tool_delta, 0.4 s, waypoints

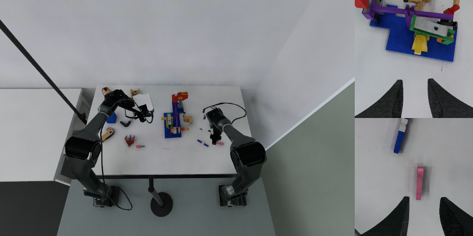R 226 900 401, 22 97 -4, 25 -2 97, 35. L -139 807 494, 50 85 19, 30 3 -95, 30. Camera 980, 1 87 50, 100 -1 0

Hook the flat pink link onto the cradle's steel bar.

R507500508502503502499 L500500499500500500501
